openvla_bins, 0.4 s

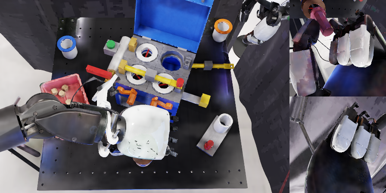R 250 -167 718, -66 31 69, 1 92 -40, 42, tips 31 104 73, 33 37 79, 25 75 6, 39 75 -6, 52 74 -22. L -6 100 612, 2 53 85, 100 -9 3, 18, tips 23 -89 67, 22 -44 70, 23 -72 9, 39 -70 -3, 56 -67 -12. Camera 721, 1 -40 -92

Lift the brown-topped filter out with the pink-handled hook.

128 128 128 128 128 128 126 128 128 128 128 128 128 128 128 128 128 128 128 128 128 128 127 126 124 127 128 128 0 128 128 128 128 128 128 128 128 128 128 128 128 128 128 128
